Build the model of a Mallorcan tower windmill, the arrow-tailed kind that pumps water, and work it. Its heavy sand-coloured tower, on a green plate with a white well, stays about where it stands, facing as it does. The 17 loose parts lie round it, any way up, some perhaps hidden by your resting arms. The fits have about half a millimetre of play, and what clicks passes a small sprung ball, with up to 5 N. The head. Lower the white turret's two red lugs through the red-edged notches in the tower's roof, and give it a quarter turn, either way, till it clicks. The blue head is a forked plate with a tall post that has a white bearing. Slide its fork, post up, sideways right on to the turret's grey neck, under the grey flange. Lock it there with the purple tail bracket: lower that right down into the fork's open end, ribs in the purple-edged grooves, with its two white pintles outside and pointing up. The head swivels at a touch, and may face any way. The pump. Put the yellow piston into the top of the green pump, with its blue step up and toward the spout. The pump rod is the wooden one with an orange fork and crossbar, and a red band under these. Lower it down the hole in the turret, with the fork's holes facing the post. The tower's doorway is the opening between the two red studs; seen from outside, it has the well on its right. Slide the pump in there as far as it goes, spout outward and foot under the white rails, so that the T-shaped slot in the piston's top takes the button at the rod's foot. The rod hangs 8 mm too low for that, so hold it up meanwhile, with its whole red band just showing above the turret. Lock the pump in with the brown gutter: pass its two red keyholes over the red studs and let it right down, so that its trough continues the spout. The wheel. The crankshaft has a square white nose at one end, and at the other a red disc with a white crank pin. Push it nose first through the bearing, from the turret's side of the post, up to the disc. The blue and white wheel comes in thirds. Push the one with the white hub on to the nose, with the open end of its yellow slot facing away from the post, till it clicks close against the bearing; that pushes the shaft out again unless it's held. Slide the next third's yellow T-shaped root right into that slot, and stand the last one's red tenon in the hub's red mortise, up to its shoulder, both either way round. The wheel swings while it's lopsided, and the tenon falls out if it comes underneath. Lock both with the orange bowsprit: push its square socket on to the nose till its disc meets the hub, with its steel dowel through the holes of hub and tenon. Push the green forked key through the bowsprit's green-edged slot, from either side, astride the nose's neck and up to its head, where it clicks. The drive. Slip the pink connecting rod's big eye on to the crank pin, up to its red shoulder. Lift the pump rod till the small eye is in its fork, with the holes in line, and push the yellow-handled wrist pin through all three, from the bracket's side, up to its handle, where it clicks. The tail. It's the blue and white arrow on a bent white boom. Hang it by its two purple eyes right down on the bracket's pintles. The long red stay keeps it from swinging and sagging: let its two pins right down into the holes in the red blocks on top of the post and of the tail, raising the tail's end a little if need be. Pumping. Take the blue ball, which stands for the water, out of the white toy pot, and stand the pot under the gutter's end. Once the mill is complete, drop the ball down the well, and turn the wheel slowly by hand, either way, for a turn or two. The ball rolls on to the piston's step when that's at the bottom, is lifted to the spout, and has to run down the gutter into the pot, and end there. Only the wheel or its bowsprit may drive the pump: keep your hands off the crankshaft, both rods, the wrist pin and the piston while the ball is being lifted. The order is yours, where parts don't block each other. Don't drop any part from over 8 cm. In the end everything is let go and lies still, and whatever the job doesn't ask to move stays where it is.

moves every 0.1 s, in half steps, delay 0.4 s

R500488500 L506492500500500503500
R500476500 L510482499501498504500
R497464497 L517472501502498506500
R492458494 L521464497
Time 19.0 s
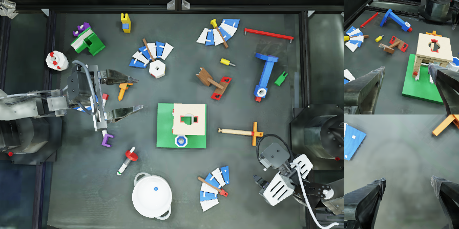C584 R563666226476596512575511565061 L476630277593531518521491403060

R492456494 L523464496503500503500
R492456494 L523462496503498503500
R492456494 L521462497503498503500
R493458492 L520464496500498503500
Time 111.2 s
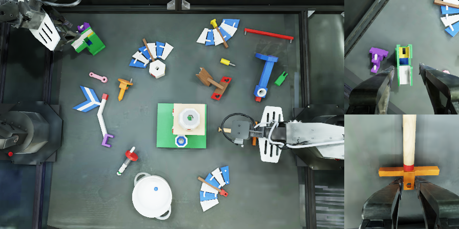C584 R565673252502600499511501599014 L426643325540587530563498423034

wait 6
R500488500
R500476500
R497474500
R493468501
R490462501
R490460501
R490458501
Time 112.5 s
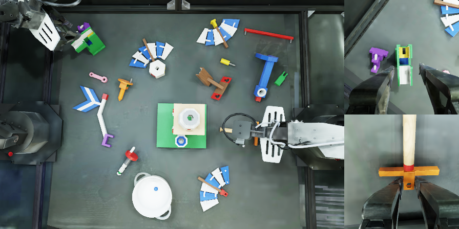C584 R566672252504600499511501599014 L426643325540587530563498423034

R489466499
R489476499
R490486501
R489490499
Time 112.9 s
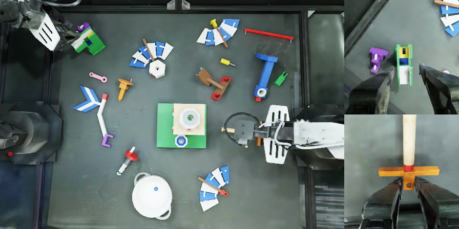C584 R566666252504600499511500599014 L426643325540587530563498423034

R490492501
R490490501
R490492501
R492494499
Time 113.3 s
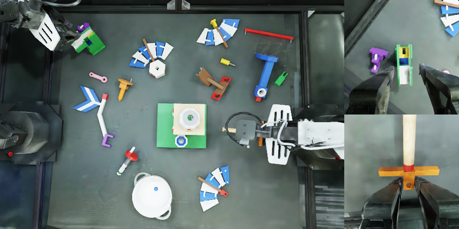C584 R566665252504600499511500599014 L426643325540587530563498423034

R494496500
hold
hold
hold
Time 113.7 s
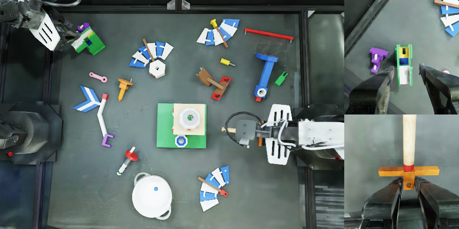C584 R565664252503600499511501599014 L426643325540587530563498423034

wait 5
L507496499
L530488492499504496500
L565474480498508494500
L602462462495514491500
L629452441492520488500
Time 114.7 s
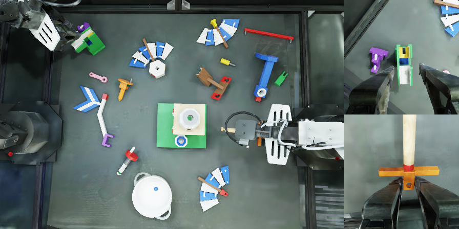C584 R565663252502600499511501599014 L426643325540587530564498423034

L643444421489524488500
L652436397487526488500
L650432374484526488500
L642432355482526489500
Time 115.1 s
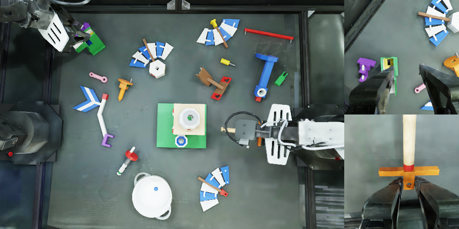C584 R565663252502600499511501599014 L441637320546585525559492420034

L627432342482526489500
L606436339483526493500
L585440344485524495500
L561450362486520496500
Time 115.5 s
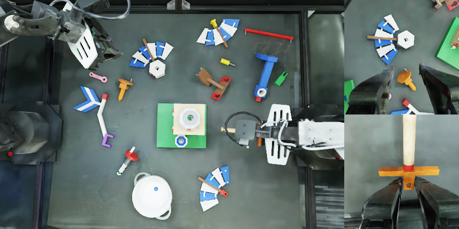C584 R565663252502600499511501599014 L464627302555583512548480415034

L540460391489516496500
L523472429495510497500
L512486465499506498500
L505492488
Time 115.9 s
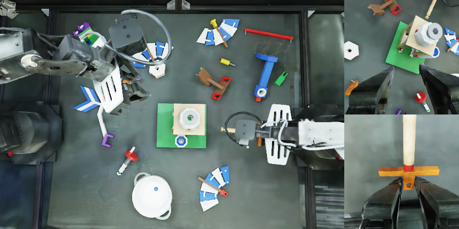C584 R565663252502600499511501599014 L484615272560580492533467412034

L503496497
L503498497
hold
L503498497
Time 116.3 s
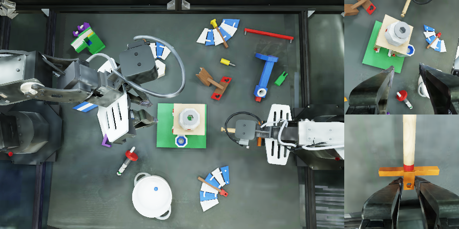C584 R565663252502600499511501599014 L487612263560579487529464411034

hold
R500500503502496499490
R499498508504490499490
R499494520511480501490
R499492530518468500490
R497486540526458499490
R488478547531448499490
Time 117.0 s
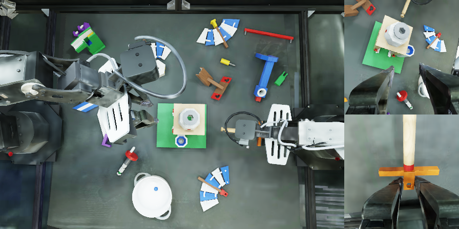C584 R565663253502600500510500600014 L487612263560579487529464411034

R483470554538442498490
R477462559544438499490
R469452562548434498490
R460442564553432497490
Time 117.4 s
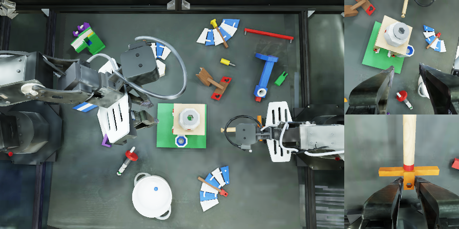C584 R565662258501599511490489599014 L487612263560579487529464411034

R452430563556430497490
R446418557560432496490
R440408550563434496490
R436398540567436498490
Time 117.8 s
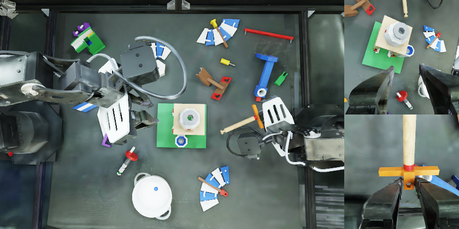C584 R560655268493593536454465582014 L487612263560579487529464411034

R436392530567440498490
R436388518565446499490
R441386509565452499490
R448388501562458501490
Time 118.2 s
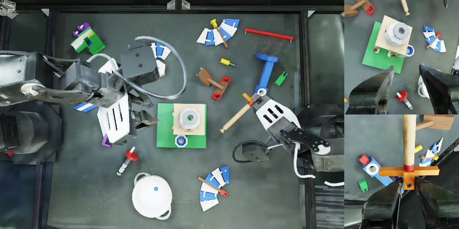C584 R549639278473574562424444533014 L487612263560579487529464411034

R454392493558462503490
R461400489554468504490
R468410485548474503490
R474424483540480503490
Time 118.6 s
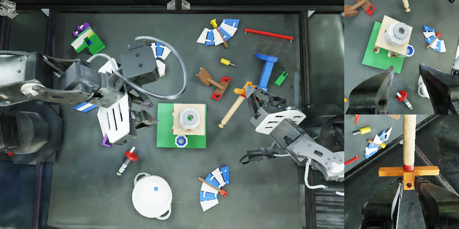C584 R539621280452548573420442486014 L487612263560579487529464411034

R483440486532486504490
R489458491521492503490
R495476497513496502490
R497486500507498502490
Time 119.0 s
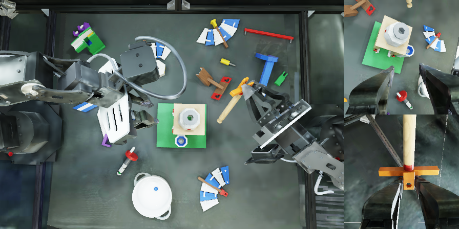C584 R533606277438527574426449457014 L487612263560579487529464411034

R497490500
R498492501
R498494501
R498494501
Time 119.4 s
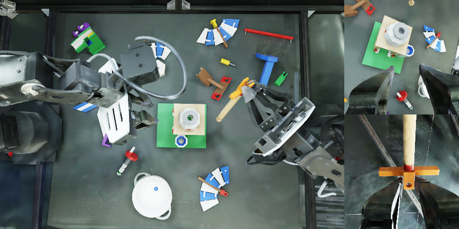C584 R532602276435521573428451450014 L487612263560579487529464411034

R500494503
hold
hold
R494494500503498500490
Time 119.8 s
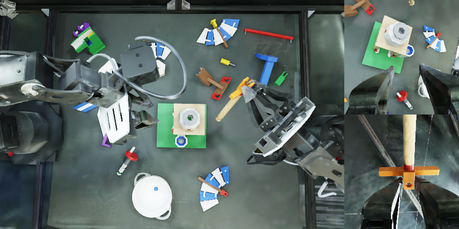C584 R532602276435520573428452450014 L487612263560579487529464411034

R473480494511488501490
R449466484523476502490
R427456474535464501490
R416456462544456496490
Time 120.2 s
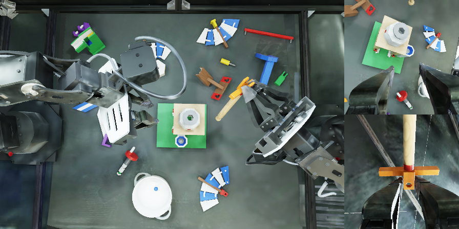C584 R531601276435519573429452449014 L487612263560579487529464411034

R414466453552454489490
R421478449552454484490
R432494453548458482490
R447504461540466481490
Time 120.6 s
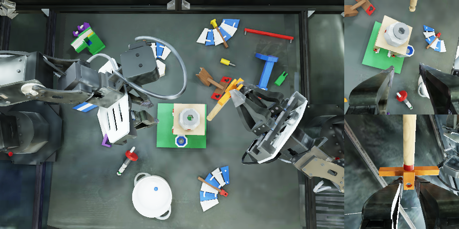C584 R520594272421506561441463428014 L487612263560579487529464411034

R466508474526478488490
R484506488513490494490
R493502495
R496504501
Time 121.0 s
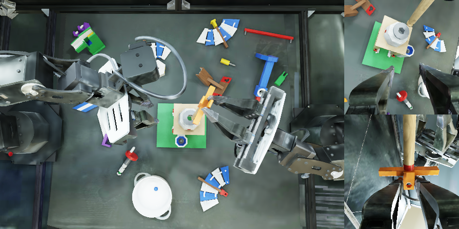C584 R508591264408500540461492408014 L487612263560579487529464411034

hold
R497504503
hold
R500504503
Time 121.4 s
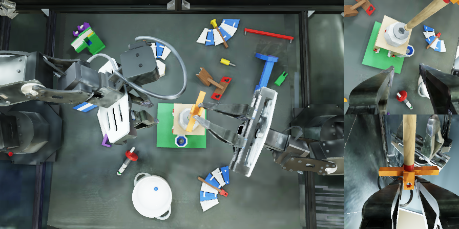C584 R506592262406500535465499406014 L487612263560579487529464411034

R500508503
R500510500
R501512502
R501514502
R501518502
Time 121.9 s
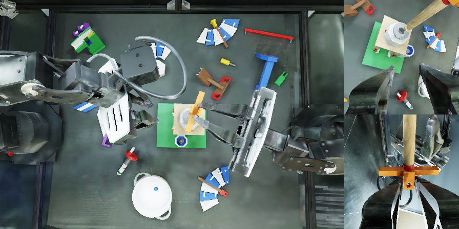C584 R506592262406500535465498406014 L487612263560579487529464411034

R503520500
R503520500
R504518502
R503518500
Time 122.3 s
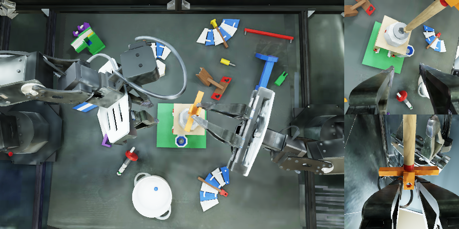C584 R506592262406499535465498406014 L487612263560579487529464411034

R503518500
R503516500
R504512502
R503510500
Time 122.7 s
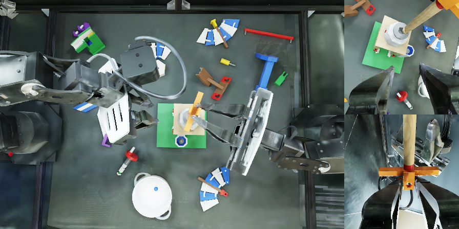C584 R506594262406499535465498406014 L487612263560579487529464411034

R503512500
R503508500
R501506502
hold
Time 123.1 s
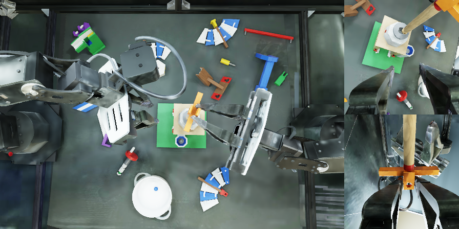C584 R506595262406500535465498406014 L487612263560579487529464411034

hold
hold
hold
R500502500
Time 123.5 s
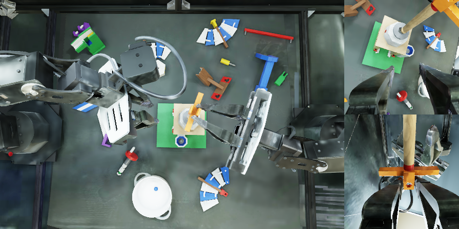C584 R506596262406500535465499406014 L487612263560579487529464411034

R503506500502502499490
R503506500
R503508497
R502506496
R500500494
R500500494
R499500493
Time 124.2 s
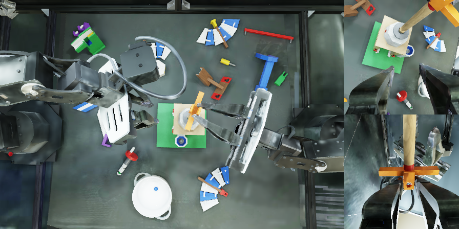C584 R506597263407500536464499407014 L487612263560579487529464411034

R500500494
R500500494
R499500496
hold
hold
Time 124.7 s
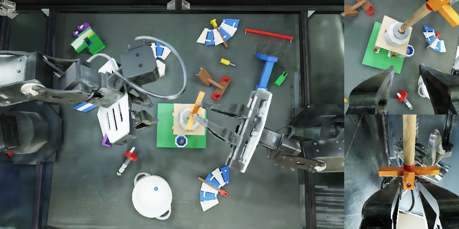C584 R507597263407501536464499407014 L487612263560579487529464411034

hold
R502504499
R502504499
R502504499
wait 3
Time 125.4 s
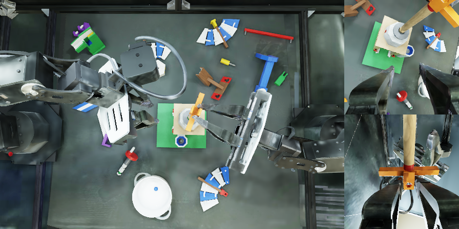C584 R507598263407501536464499407014 L487612263560579487529464411034

R500506500
R500508500
R499508498
R500506500
R500508500
R500508500
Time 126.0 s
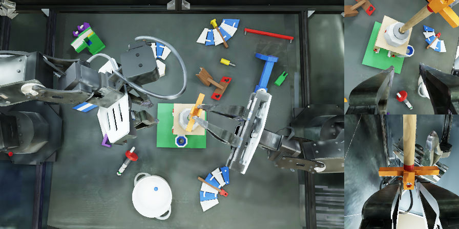C584 R507598263407501536464499407014 L487612263560579487529464411034

R500506500
hold
hold
hold
